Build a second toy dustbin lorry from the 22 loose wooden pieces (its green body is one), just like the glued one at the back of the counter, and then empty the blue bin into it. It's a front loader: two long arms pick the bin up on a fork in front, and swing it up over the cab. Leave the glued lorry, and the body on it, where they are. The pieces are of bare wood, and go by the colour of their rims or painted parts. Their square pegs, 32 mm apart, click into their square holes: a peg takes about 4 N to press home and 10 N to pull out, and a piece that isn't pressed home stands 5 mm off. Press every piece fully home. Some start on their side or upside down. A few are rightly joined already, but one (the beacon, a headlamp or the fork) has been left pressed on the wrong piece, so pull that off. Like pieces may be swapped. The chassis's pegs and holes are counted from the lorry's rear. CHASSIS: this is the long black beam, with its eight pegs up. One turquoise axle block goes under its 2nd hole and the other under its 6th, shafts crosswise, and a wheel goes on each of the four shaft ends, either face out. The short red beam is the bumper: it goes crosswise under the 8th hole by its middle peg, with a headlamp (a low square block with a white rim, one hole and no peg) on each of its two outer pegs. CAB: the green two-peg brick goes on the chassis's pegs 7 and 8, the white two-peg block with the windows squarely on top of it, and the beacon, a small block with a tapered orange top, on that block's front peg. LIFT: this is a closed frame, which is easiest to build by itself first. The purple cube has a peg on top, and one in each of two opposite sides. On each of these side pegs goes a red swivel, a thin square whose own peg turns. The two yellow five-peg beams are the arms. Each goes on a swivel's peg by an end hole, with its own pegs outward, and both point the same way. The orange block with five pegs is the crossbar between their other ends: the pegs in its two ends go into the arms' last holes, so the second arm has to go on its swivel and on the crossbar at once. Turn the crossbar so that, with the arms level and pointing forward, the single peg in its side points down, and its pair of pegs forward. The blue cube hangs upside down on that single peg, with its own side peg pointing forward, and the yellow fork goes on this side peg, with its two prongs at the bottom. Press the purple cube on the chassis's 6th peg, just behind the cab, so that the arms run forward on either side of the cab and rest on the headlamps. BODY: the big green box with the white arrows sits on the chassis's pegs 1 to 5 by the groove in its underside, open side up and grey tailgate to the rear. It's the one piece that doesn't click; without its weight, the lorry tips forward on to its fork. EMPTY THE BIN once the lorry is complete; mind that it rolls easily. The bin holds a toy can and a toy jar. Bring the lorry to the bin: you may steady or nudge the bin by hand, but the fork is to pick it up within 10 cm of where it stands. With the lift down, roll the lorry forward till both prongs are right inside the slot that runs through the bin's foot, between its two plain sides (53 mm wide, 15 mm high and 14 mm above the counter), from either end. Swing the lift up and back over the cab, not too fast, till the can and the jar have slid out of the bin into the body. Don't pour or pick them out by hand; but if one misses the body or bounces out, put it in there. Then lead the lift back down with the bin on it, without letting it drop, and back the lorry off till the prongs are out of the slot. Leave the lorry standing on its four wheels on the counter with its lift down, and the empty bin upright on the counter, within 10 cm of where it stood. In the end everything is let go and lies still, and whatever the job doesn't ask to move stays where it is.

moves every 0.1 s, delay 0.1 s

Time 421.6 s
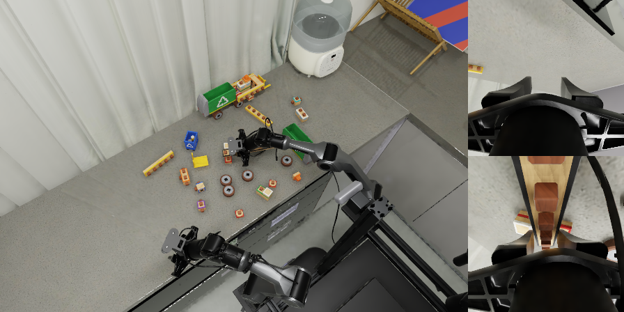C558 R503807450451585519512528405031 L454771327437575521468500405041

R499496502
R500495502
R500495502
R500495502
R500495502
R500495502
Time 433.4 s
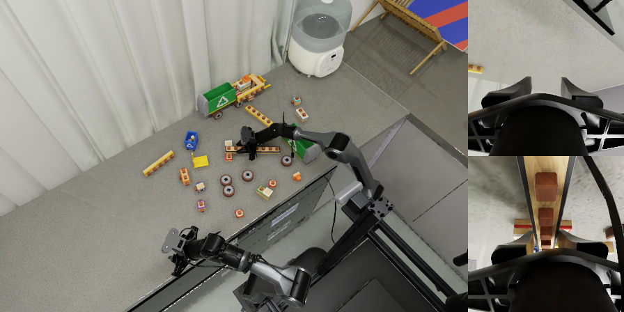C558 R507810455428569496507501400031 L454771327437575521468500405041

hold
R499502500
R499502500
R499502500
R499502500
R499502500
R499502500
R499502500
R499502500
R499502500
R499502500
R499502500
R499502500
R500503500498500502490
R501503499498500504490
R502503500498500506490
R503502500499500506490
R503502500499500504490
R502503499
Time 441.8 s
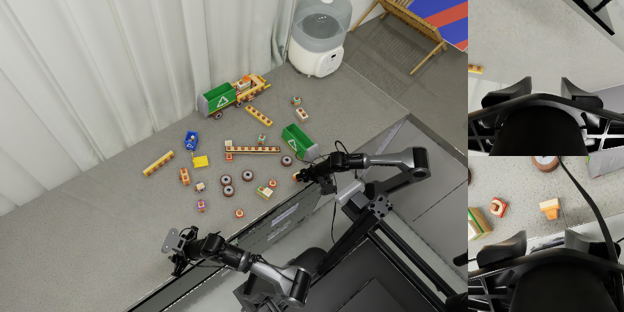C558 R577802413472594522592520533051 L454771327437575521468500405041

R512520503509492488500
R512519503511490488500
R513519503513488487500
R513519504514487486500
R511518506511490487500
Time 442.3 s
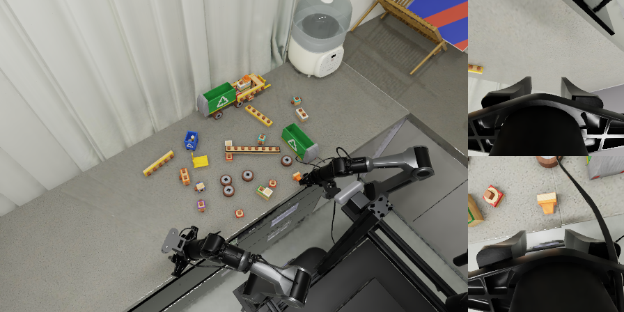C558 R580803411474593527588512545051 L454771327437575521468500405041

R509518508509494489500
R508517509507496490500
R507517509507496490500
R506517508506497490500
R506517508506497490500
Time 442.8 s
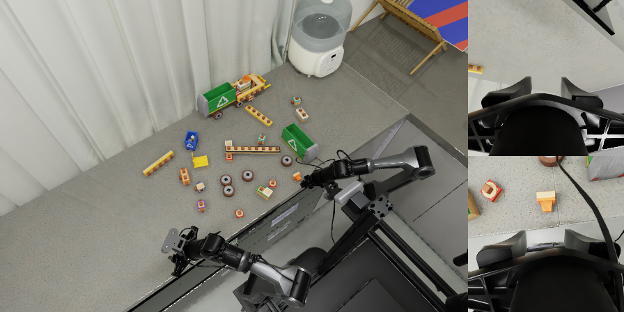C558 R581803411474592529587509548051 L454771327437575521468500405041

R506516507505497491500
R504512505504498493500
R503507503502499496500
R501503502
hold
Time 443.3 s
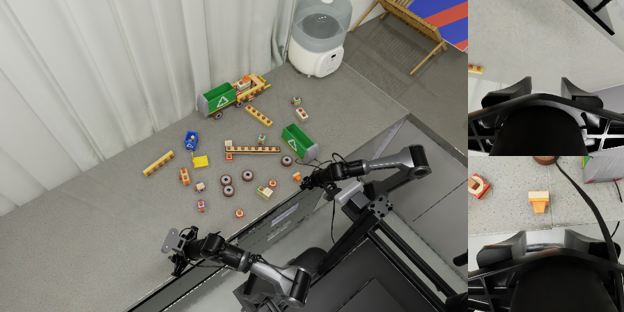C558 R582807412480593532586501550051 L454771327437575521468500405041

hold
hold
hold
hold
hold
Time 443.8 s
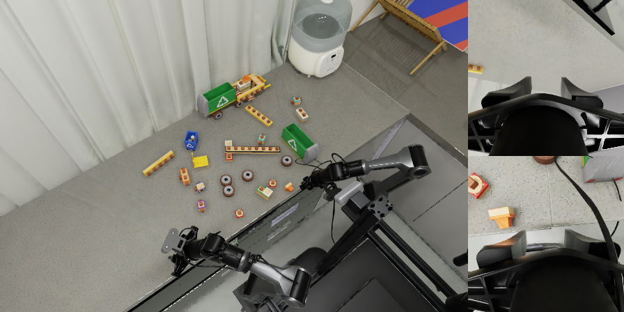C558 R582807412481593532586500550051 L454771327437575521468500405041

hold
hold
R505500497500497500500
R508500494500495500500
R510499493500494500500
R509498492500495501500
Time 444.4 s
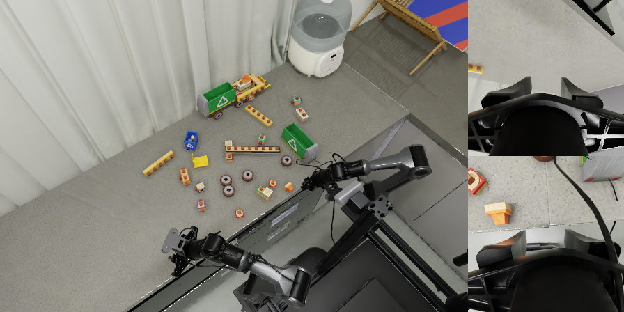C558 R584807412481593532584499554051 L454771327437575521468500405041

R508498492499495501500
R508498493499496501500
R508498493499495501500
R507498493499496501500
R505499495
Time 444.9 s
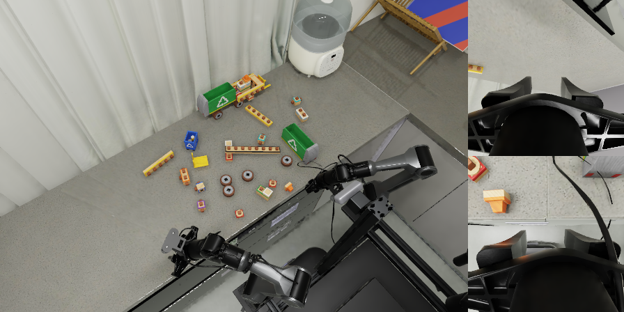C558 R587807410478593531580499560051 L454771327437575521468500405041

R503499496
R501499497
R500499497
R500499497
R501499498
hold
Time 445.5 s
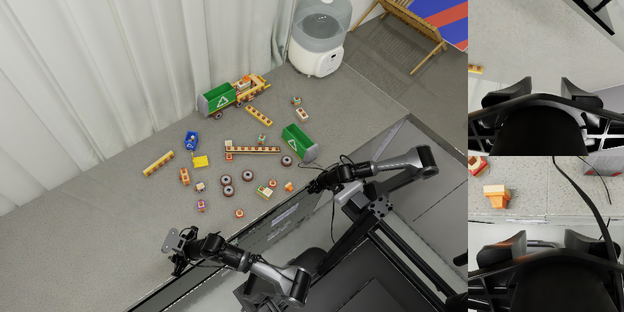C558 R588807409478593531580499560051 L454771327437575521468500405041

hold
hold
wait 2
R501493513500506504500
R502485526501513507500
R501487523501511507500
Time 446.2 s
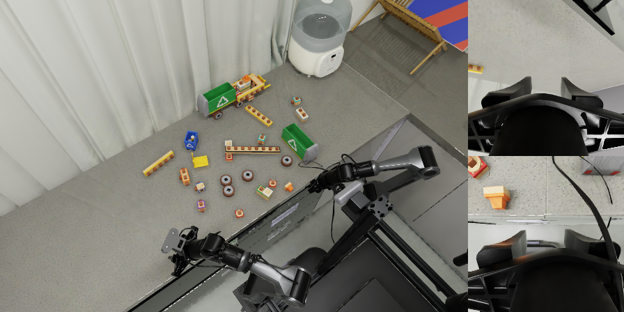C558 R588805412477592531583502556051 L454771327437575521468500405041

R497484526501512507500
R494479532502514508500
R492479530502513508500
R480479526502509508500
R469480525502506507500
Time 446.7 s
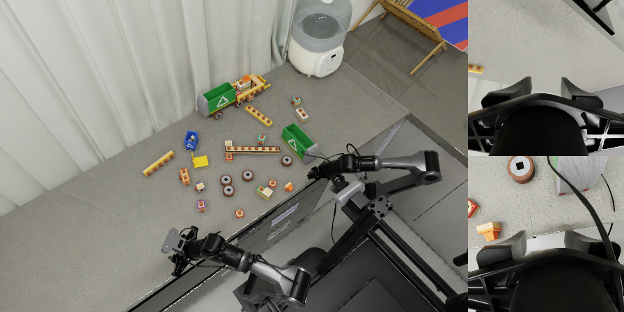C558 R588800422476590536591508541051 L454771327437575521468500405041

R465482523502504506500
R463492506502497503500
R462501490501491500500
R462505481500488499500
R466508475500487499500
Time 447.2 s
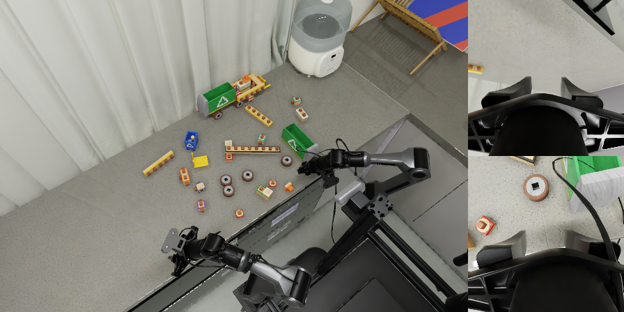C558 R576799422476590535589506544051 L454771327437575521468500405041

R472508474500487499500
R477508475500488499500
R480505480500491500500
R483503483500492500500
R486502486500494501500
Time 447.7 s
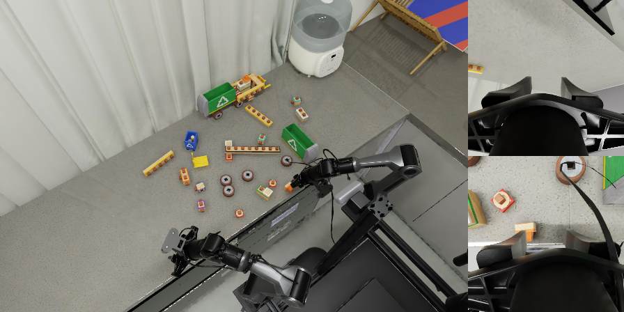C558 R570805412476592531582501558051 L454771327437575521468500405041

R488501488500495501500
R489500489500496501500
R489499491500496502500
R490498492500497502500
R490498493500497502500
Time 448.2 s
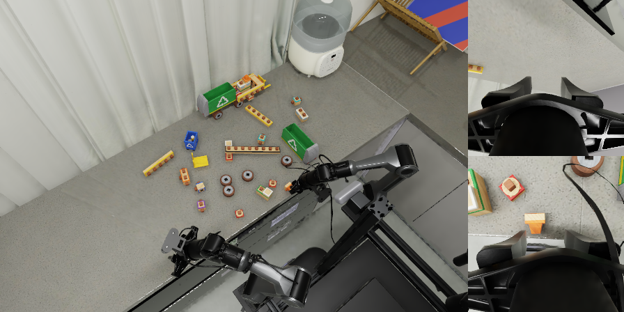C558 R569807408477593529578499563051 L454771327437575521468500405041

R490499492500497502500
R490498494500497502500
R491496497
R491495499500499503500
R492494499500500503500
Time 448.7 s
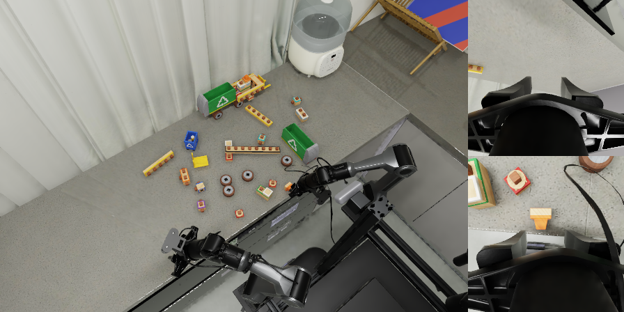C558 R568808406478593529576498565051 L454771327437575521468500405041

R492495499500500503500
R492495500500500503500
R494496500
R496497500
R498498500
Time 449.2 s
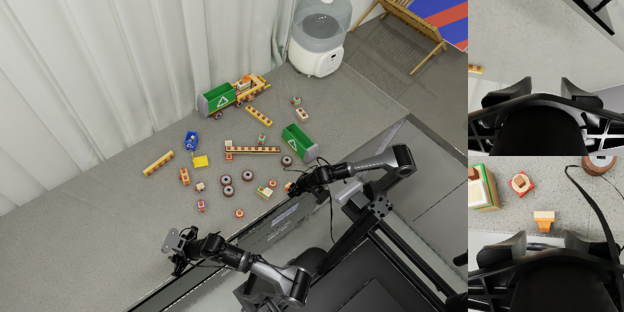C558 R567807406476593529576500565051 L454771327437575521468500405041

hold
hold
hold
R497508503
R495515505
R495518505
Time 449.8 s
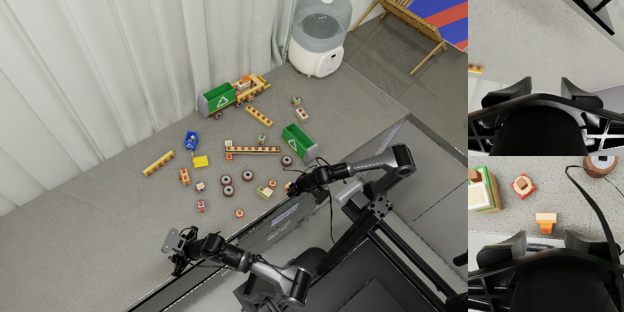C558 R565808406474592529576501565051 L454771327437575521468500405041

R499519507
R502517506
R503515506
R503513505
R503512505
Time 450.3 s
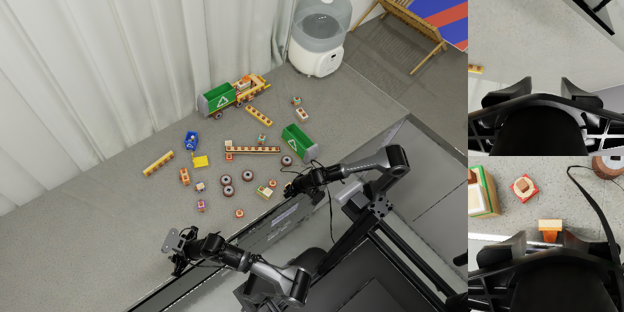C558 R563814408474592529576501565051 L454771327437575521468500405041

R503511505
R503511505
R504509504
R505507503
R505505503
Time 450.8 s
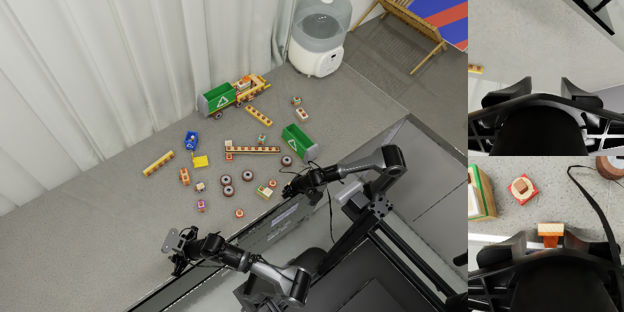C558 R562816408474592529576501566051 L454771327437575521468500405041

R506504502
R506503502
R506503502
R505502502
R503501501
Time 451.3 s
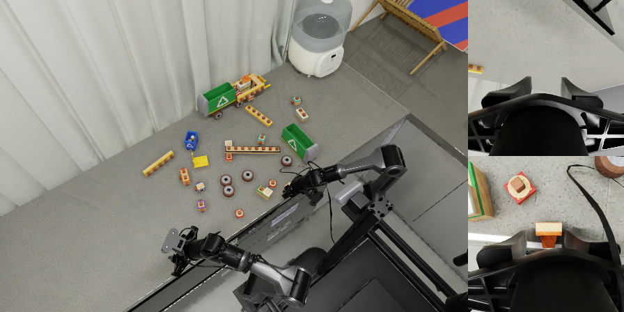C558 R563817409475592529576500565051 L454771327437575521468500405041

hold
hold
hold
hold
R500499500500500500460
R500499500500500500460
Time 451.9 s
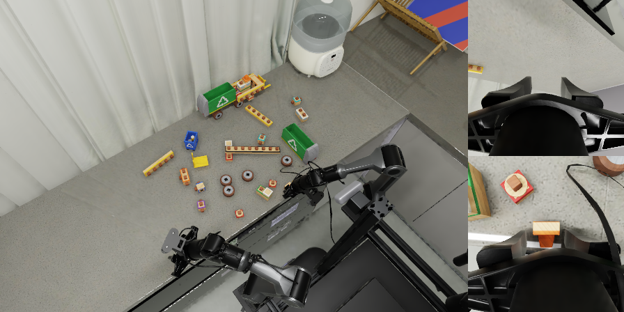C558 R563817409475593529576500565033 L454771327437575521468500405041

R500499500500500500464
R500499500500500500470
R500499500500500500470
R500499500500500500470
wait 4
R500487500499502501490
R500475500499504502490
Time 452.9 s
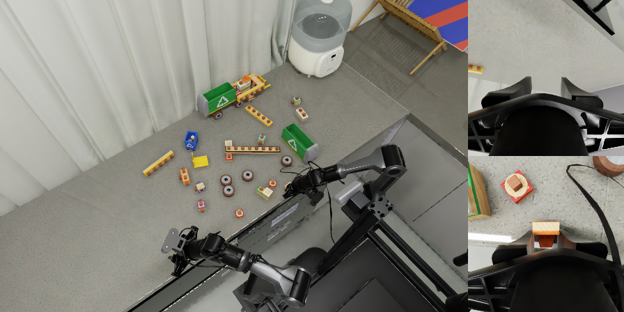C558 R564817409475593528576500565030 L454771327437575521468500405041

R499466501497507508490
R498464503495510514490
R497467505494512518490
R498471507493513519490
R498475508492514519490
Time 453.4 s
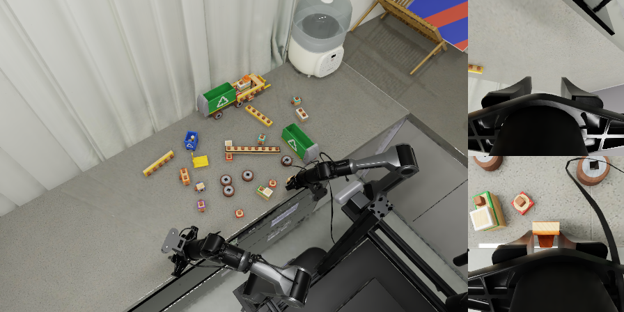C558 R565803411464589528583517553030 L454771327437575521468500405041

R497477510492514519490
R496478511492514519490
R496479512491515519490
R496480514491515519490
R496480515491515519490
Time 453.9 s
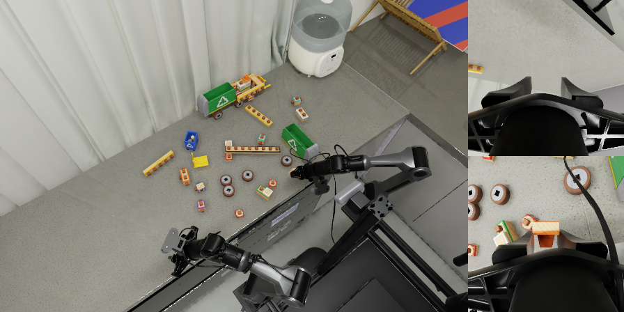C558 R567794418450582529586542529030 L454771327437575521468500405041

R495481516491515520490
R494481516491515520490
R494481517490516520490
R494481518490516520490
R494482519490516520490
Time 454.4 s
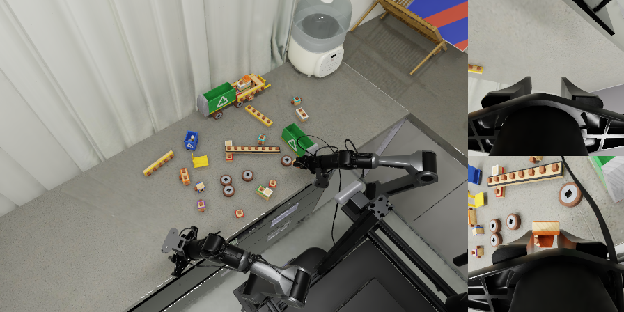C558 R569789425443575533581559507030 L454771327437575521468500405041

R493482520491516521490
R493482521491515521490
R493481522491515521490
R494481523491515521490
R494481523491515522490
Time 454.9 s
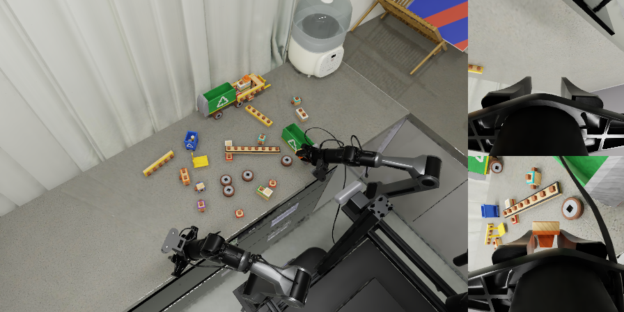C558 R571785435437567540564573478030 L454771327437575521468500405041

R494481524491515523490
R494480525491515523490
R494480524492515522490
R493482522493513521490
R492484520494511519490
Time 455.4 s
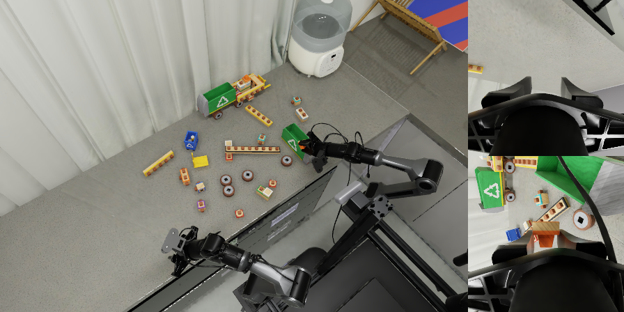C558 R573782443435560547544580459030 L454771327437575521468500405041

R490487513497506514490
R490488511498504512490
R490489511498504511490
R490489512498504512490
R490489512498504513490
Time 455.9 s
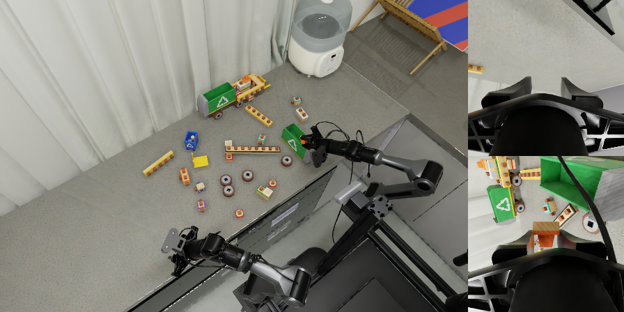C558 R575780447434557550534581452030 L454771327437575521468500405041

R489489512498504513490
R490489513497505513490
R490490510498504512490
R489489508499502510490
R488489506500501509490
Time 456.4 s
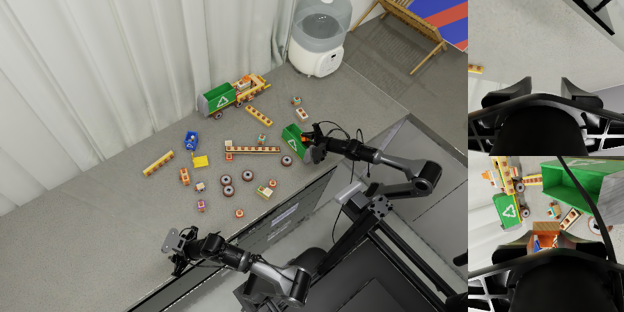C558 R575780450434554552526581448030 L454771327437575521468500405041

R488490505501500508490
R488489505501500508490
R488489505501500509490
R490489504501500508490
R493489503502500506490
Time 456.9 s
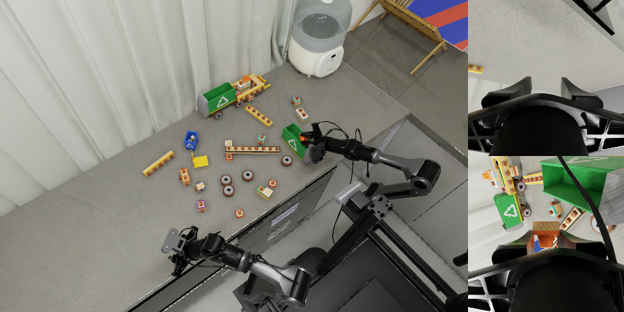C558 R573779451432552552522582447030 L454771327437575521468500405041

R496492502501500504490
R497494501
R498496501
R499497501
hold
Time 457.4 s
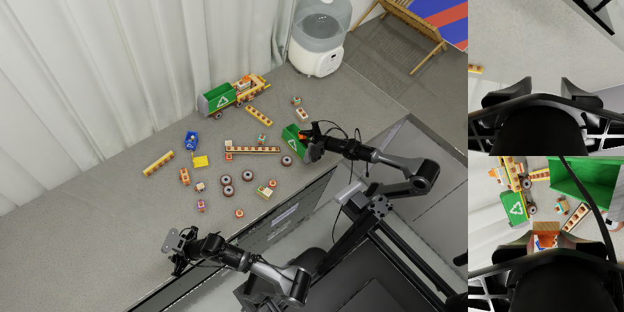C558 R572778451431550552520583448030 L454771327437575521468500405041

hold
hold
R503498509498504505490
R505497519494509510490
R507496526492513514490
R508496528490514516490
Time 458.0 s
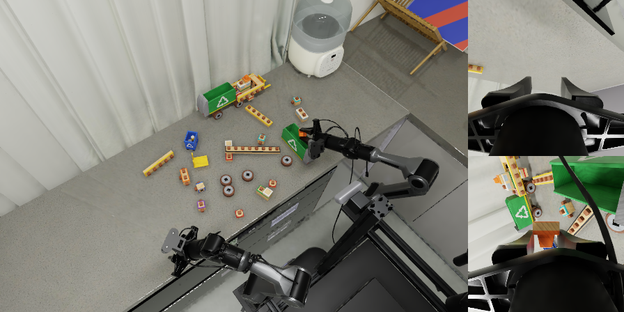C558 R573777456431547556509582443030 L454771327437575521468500405041

R508495529490513518490
R507495529491513519490
R506495529492512518490
R506495529492512518490
R507495530491512519490
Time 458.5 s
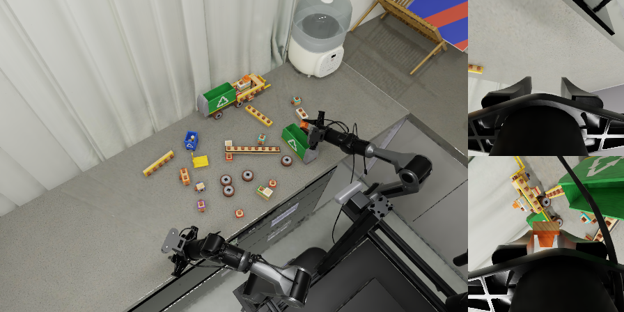C558 R576777469434539564478572434030 L454771327437575521468500405041

R508495530492512520490
R508495530492511521490
R508495530493511520490
R508495530493511521490
R508495529494510521490
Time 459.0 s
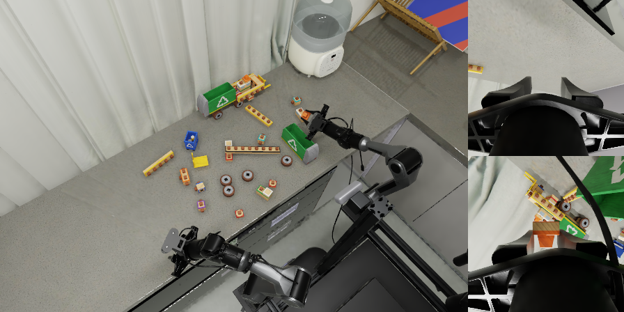C558 R579779482437532571450553432030 L454771327437575521468500405041

R508495529494510522490
R508495529494510523490
R508496529495509523490
R509496529495509523490
R509496528496508523490
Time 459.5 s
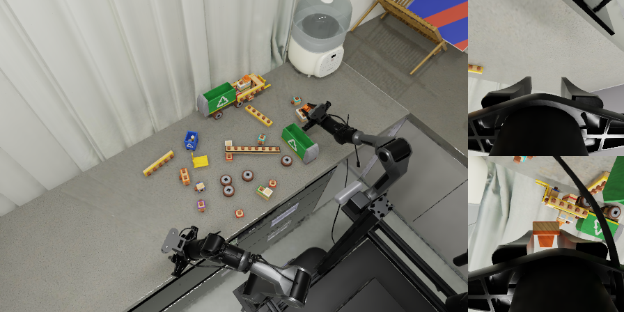C558 R583782495441523577428527436030 L454771327437575521468500405041

R508496527496508524490
R508498526496507524490
R508499525496507524490
R507501523497506523490
R506500519497506521490
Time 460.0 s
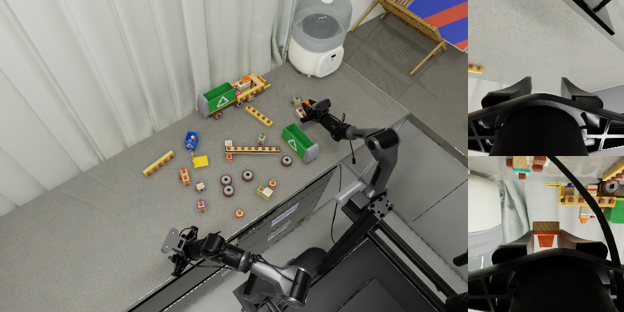C558 R586790507445516582417497445030 L454771327437575521468500405041

R504496513499504517490
R503494508500503514490
R502492504501502511490
R501490503502501509490
R501489502502501508490
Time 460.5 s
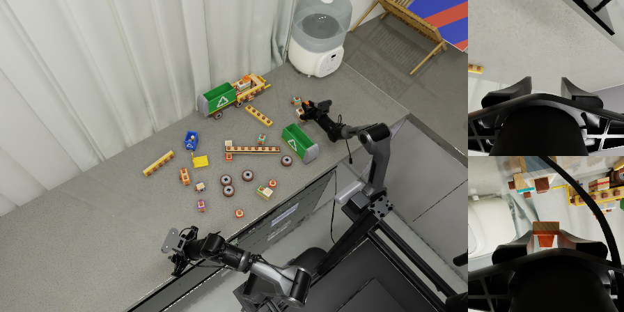C558 R587797512447513584416479450030 L454771327437575521468500405041

R501487501502501507490
R501487501503501507490
R500487501503501507490
R500486501503500506490
R500483500503500504490
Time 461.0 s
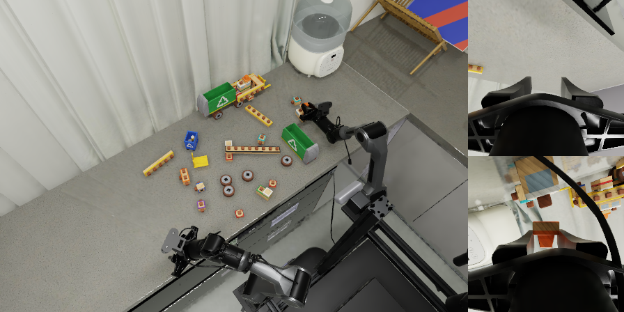C558 R587800513448512585416471453030 L454771327437575521468500405041

R500480500504500503490
R499479499505500502490
R499479499505499502490
R499479498505499502490
R499479498505499502490
R499480498505499502490
R499484498504499501490
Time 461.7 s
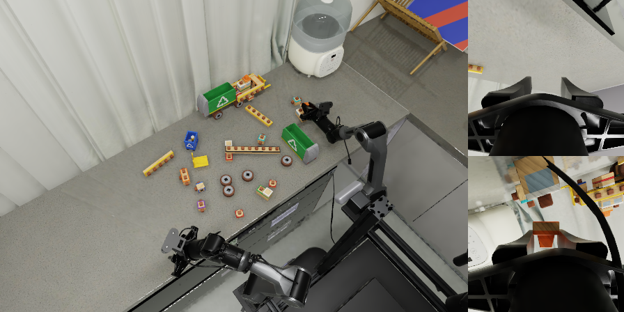C558 R588798513449510585417470453030 L454771327437575521468500405041

R499490499
R500496499
hold
hold
hold
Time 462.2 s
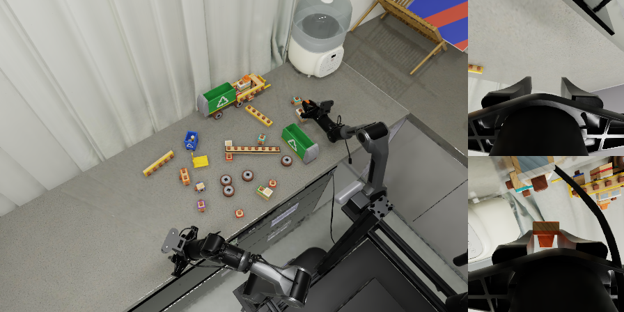C558 R587795513448507585417471452030 L454771327437575521468500405041

hold
R500509500
R500515500
R500519500
R500522499
R501522499
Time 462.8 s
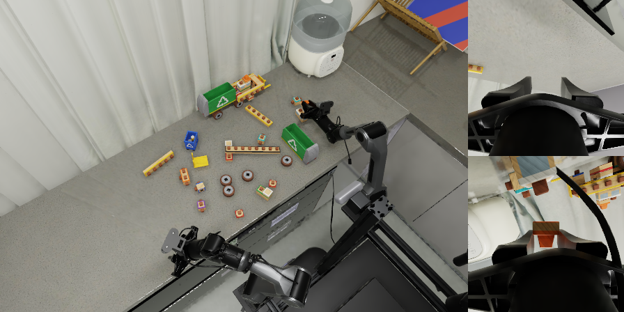C558 R587797513448506585418470451030 L454771327437575521468500405041

R501520499
R501518499
R501517499
R501518499
R501518499
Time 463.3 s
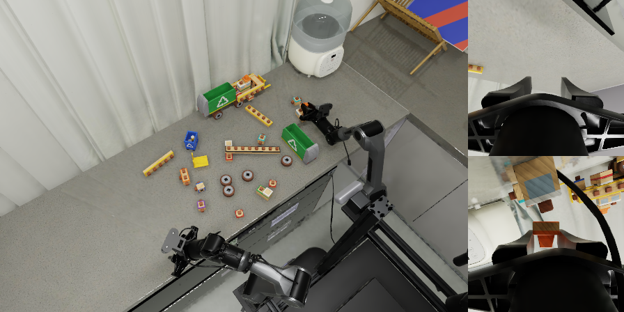C558 R587801513447506585418470451030 L454771327437575521468500405041

R501515498
R501512498
R501510499
R501510499
R501510499
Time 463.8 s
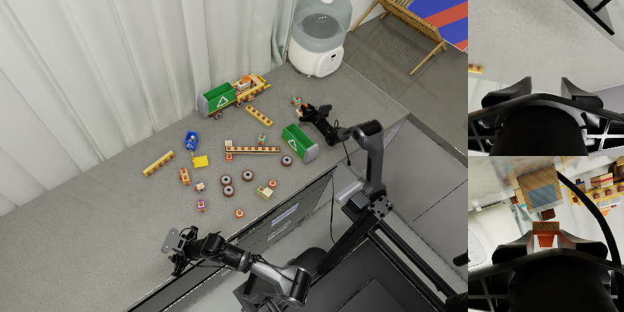C558 R587803513447506585418471451030 L454771327437575521468500405041

R501508498
R501505499
R500502499
hold
hold
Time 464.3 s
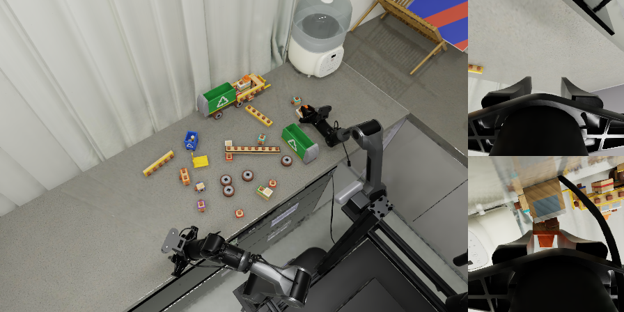C558 R587805513448507585417471452030 L454771327437575521468500405041

R497500500
R495500501
R494500502
R493499503
R492498504
R492498504
R493498504
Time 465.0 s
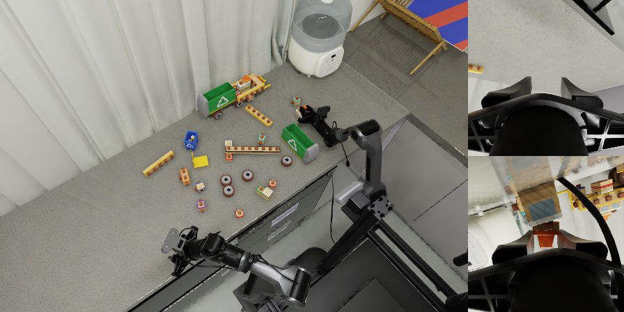C558 R585805513448507585417471452030 L454771327437575521468500405041

R495499503
R495500503497500494490
R495500504496500488490
R494500504494500484490
R495501503493500482490
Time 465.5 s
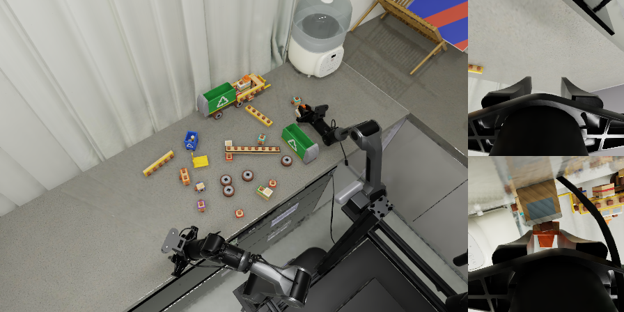C558 R584805514449514585415478453030 L454771327437575521468500405041

R495501502493501482490
R495501502493501482490
R496501502493500482490
R496502501492500482490
R496501500495495488490
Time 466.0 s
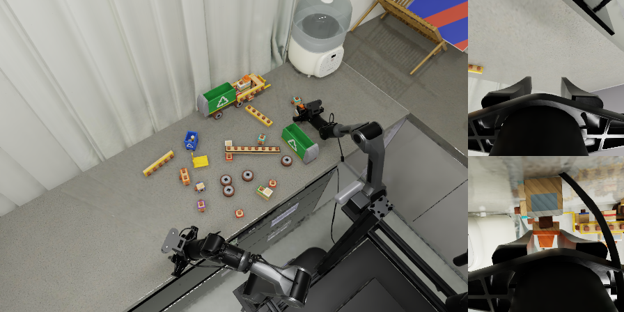C558 R582806515456534583411498454030 L454771327437575521468500405041

R496500499497491493490
R500501499497500498490
R504502498497512499490
R505502498498508499490
R505502498498499499490
